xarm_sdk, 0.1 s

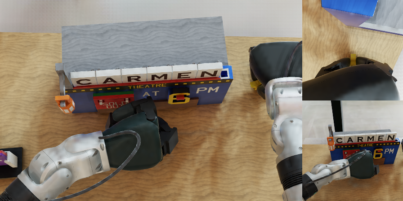R 429 -197 98, -3 11 -99, 97 26 0, 9, tips -25 73 122, -24 89 121, -58 39 54. L 357 2 115, 69 -10 -72, -17 -98 -2, 33, tips 14 59 126, 14 95 125, 46 35 50. Camera 144 -8 880, 31 0 -95, 2 -100 0
right.set_servo_cartesian([428.7, -197.4, 97.8, -180.0, -6.7, 105.0])
right.set_gripper_position(76)
right.move_thumb(-24.6, 72.7, 121.8)
right.move_index(-24.2, 88.6, 120.9)
right.move_middle(-57.8, 39.1, 53.5)
left.set_servo_cartesian([357.0, 2.0, 114.9, -178.3, -44.2, -11.1])
left.set_gripper_position(296)
left.move_thumb(14.2, 59.3, 126.1)
left.move_index(13.7, 95.0, 124.6)
left.move_middle(46.4, 34.9, 50.4)

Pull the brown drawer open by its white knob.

right.set_servo_cartesian([428.1, -198.5, 97.7, -179.7, -6.5, 104.9])
right.set_gripper_position(0)
right.move_index(-24.2, 88.8, 121.0)
left.set_servo_cartesian([360.0, -1.5, 111.7, -178.7, -44.6, -11.0])
left.set_gripper_position(342)
left.move_thumb(14.1, 59.8, 126.0)
left.move_index(13.5, 94.3, 124.5)
